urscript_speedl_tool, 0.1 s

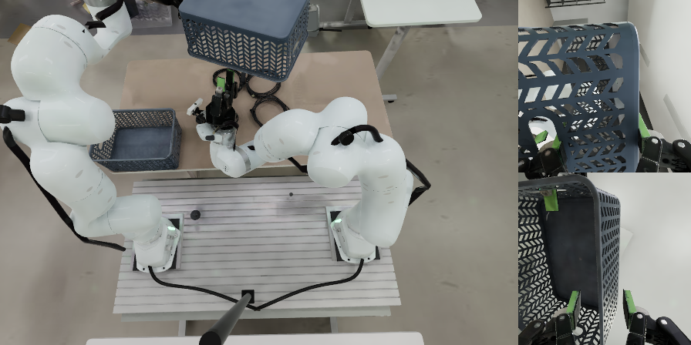R -105 594 532, 15 -92 37, -35 -40 -85, 49. L -150 478 686, 92 0 -39, 0 -100 1, 73. Camera 988, -2 93 37, 100 2 0

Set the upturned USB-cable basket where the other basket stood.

speedl(in_tool([0.000, 0.000, 0.000, 0.00, 0.00, 0.00]), a=5) # right
rq_move(103) # right
speedl(in_tool([0.002, 0.003, -0.004, 0.00, 0.00, 0.00]), a=5) # left
rq_move(155) # left
